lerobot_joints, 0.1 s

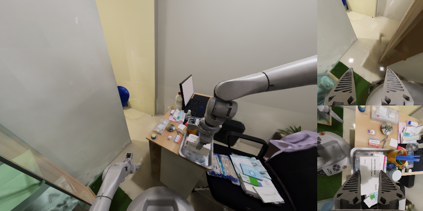R joints 77 -54 -137 -135 113 -63 -32, 401 -241 138, 24 -12 -96, 86 -44 27, 73. L joints 68 1 0 -101 -1 56 1, 416 237 -217, 46 1 -89, 0 -100 -2, 119. Base. Camera 49 24 642, 84 0 -54, 0 -100 1
{"right_j1.pos": 76.7, "right_j2.pos": -54.2, "right_j3.pos": -137.0, "right_j4.pos": -134.9, "right_j5.pos": 113.0, "right_j6.pos": -63.2, "right_j7.pos": -32.5, "right_grip.pos": 61, "left_j1.pos": 68.2, "left_j2.pos": 0.8, "left_j3.pos": 0.2, "left_j4.pos": -101.5, "left_j5.pos": -0.6, "left_j6.pos": 55.5, "left_j7.pos": 0.8, "left_grip.pos": 99, "forward.pos": 0.0, "left.pos": 0.0, "turn_left.pos": 0.0}

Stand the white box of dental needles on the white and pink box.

{"right_j1.pos": 76.6, "right_j2.pos": -54.2, "right_j3.pos": -136.9, "right_j4.pos": -132.7, "right_j5.pos": 111.8, "right_j6.pos": -63.4, "right_j7.pos": -30.9, "right_grip.pos": 57, "left_j1.pos": 68.2, "left_j2.pos": 0.8, "left_j3.pos": 0.2, "left_j4.pos": -101.5, "left_j5.pos": -0.6, "left_j6.pos": 55.5, "left_j7.pos": 0.8, "left_grip.pos": 99, "forward.pos": -0.1, "left.pos": -0.1, "turn_left.pos": 0.0}
